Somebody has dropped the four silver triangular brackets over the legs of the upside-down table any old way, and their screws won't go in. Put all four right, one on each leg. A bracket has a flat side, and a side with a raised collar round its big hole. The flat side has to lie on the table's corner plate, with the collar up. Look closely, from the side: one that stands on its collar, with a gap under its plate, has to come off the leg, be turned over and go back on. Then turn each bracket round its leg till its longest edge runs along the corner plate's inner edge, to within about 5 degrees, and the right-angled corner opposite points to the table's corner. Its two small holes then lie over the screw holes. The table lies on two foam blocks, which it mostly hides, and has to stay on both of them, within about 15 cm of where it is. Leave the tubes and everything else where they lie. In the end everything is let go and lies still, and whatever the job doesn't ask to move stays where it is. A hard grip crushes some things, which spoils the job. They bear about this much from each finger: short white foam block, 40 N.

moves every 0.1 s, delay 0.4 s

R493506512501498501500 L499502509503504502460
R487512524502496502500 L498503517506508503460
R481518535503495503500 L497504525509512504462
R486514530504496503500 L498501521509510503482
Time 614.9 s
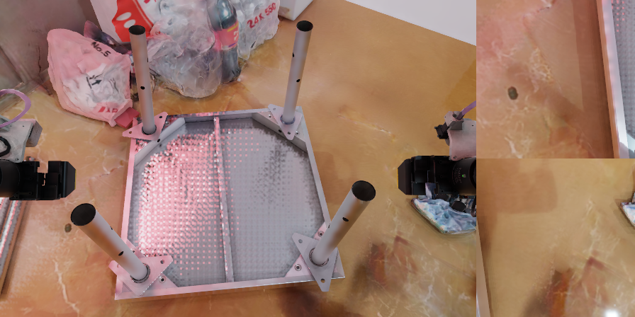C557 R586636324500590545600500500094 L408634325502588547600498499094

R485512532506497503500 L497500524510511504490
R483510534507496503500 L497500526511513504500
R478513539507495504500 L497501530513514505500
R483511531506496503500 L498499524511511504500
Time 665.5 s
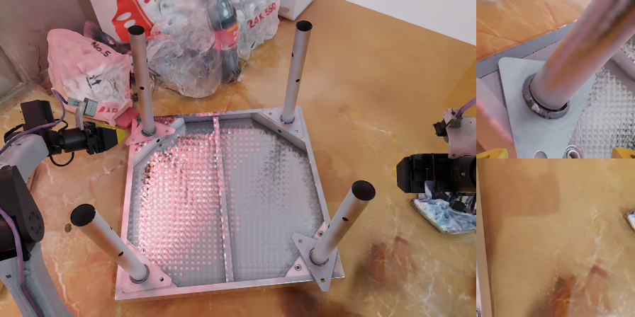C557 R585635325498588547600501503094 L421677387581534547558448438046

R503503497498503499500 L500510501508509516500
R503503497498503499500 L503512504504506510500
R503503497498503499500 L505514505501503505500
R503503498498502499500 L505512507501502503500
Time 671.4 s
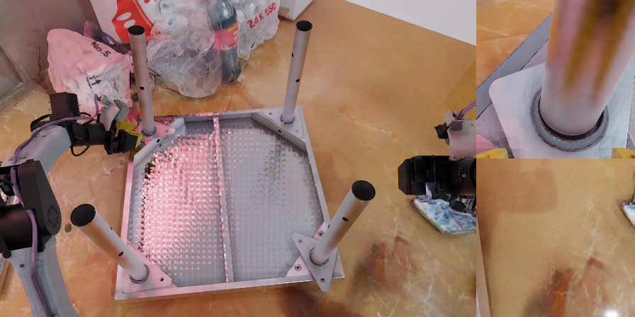C557 R586636324500590544600500500094 L429686394574551544557487419046

L502501487
L503501480
L503500475
L503499473496499500500
L503499472496499499500
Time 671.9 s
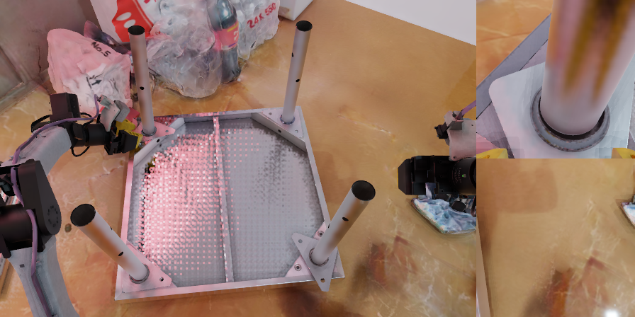C557 R586636324500590544600500500094 L429686394574550545557489419046

L503499472496499499500
L503499474495499499500
L503499477495499499500
L503499478496499500500
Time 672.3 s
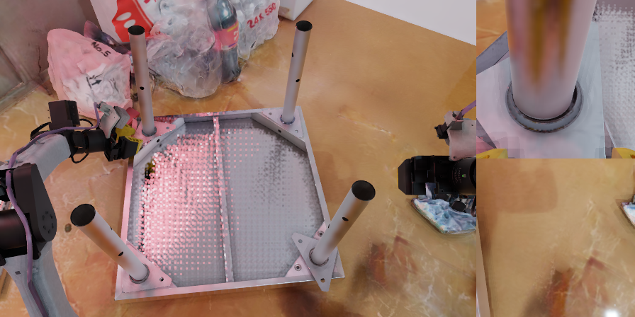C557 R586636324500590544600500500094 L430686389574549546557491418046

L503498478496499500500
L503499478496499500500
L502498479496499500500
L501498479496499500500
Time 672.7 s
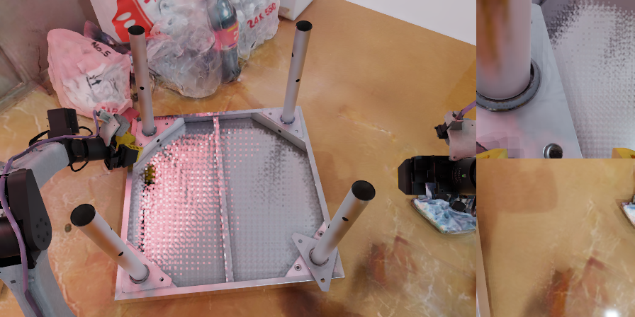C557 R586636324500590544600500500094 L431686383574549546557490418046

L500498479496499500500
L501498478497499500500
L500498483497499500500
L500498488497499500500
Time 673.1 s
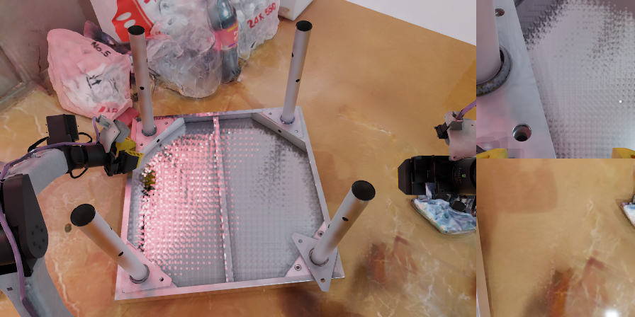C557 R586636324500590544600500500094 L432686378574549545557489418046

L491493492497499501500
L483489492497499501500
L480479497497499500500
L479470503
